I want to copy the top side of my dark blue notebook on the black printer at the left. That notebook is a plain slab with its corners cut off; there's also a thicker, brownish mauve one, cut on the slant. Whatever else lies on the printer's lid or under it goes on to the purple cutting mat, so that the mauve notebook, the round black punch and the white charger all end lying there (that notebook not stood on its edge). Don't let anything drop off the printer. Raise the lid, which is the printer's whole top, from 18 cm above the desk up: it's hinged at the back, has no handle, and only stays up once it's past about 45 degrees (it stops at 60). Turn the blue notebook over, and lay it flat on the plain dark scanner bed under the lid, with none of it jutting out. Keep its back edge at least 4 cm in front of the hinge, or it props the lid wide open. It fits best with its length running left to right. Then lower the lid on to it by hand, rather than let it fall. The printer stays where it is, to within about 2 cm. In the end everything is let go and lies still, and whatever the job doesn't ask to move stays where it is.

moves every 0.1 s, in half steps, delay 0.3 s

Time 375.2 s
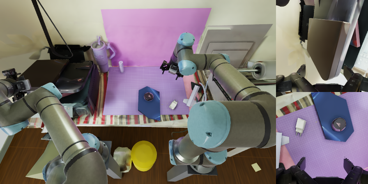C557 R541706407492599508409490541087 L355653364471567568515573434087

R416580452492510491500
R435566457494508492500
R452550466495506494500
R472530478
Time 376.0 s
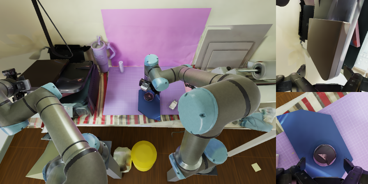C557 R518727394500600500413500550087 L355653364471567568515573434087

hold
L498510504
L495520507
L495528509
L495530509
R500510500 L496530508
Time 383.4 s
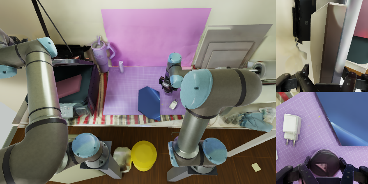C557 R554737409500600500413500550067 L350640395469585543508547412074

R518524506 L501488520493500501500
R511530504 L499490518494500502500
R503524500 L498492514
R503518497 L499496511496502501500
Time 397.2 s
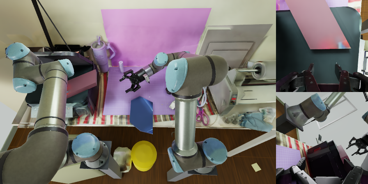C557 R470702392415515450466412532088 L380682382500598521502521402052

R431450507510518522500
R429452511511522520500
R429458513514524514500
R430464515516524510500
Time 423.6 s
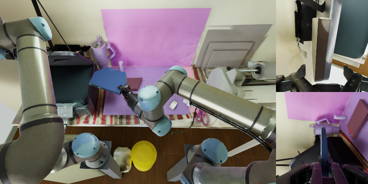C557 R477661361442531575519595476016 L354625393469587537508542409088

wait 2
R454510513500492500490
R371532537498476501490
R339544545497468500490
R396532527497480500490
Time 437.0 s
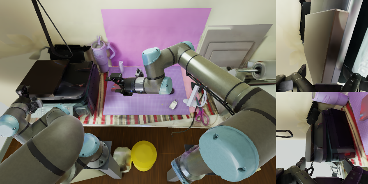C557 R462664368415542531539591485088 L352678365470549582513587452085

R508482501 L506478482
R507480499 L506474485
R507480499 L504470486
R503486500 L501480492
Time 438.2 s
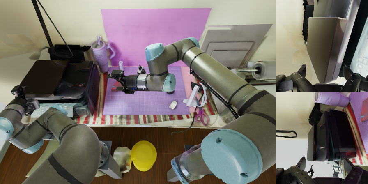C557 R464658367415542531539591486088 L354671360471549582513587452085

hold
hold
hold
hold
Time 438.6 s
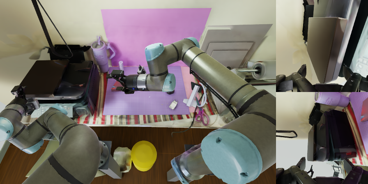C557 R464658367415542531539591486088 L354671359470549582513587452085

hold
hold
hold
hold
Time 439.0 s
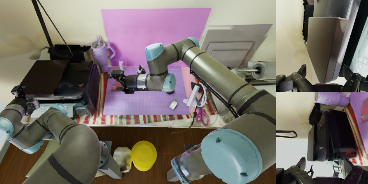C557 R464658367415542531539591486088 L354671359470549582513587452085

done
